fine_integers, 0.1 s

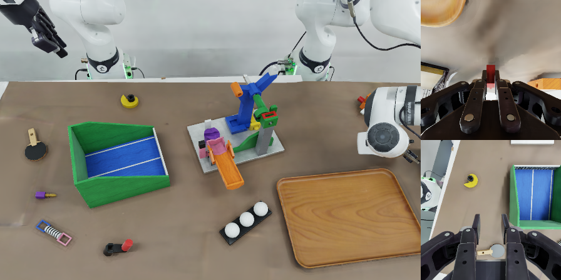R 350 -394 340, -10 32 -94, 95 30 0, 30. L 448 596 29, -39 60 -70, -84 -55 -1, 14. Camera 1030 -45 896, -58 3 -82, 2 100 2
35001,-39381,33973,-16835,-22997,-2861,3045,44848,59600,2937,-22832,12334,9570,1380

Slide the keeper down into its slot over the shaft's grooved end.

35011,-39367,33965,-16837,-22995,-2859,3015,44700,58323,9198,-23397,13050,8871,0
